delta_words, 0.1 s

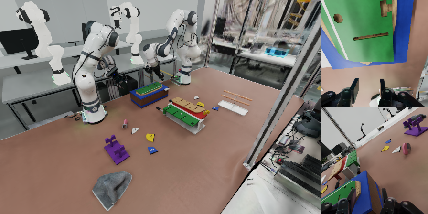R -324 617 1205, 64 34 -69, -74 51 -44, 46. L 9 606 1351, 35 90 26, -56 -2 83, 36. Camera 775, 0 58 82, 100 0 0

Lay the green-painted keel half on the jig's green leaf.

R left 1 down 1 near 6 tipaway 0 open 1 L left 2 down 2 near 1 tipaway 0 close 1
